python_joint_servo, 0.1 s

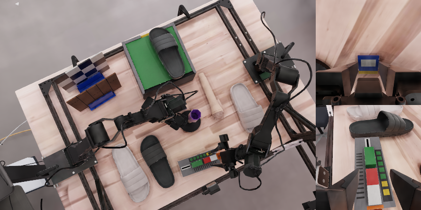R joints 47 118 77 -14 45 46, -266 -47 100, 18 78 -59, 97 -23 0, 44. L joints -1 122 80 -39 -5 -31, 6 41 14, 9 -16 -98, 86 50 0, 35. Camera -164 170 1386, 16 -9 -98, -45 -89 1
right.servo_j([0.820, 2.068, 1.341, -0.249, 0.780, 0.798])
right.gripper.move(0.044)
left.servo_j([-0.023, 2.129, 1.396, -0.683, -0.089, -0.543])
left.gripper.move(0.035)

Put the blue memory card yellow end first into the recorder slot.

left.servo_j([-0.026, 2.130, 1.396, -0.677, -0.098, -0.544])
left.gripper.move(0.047)
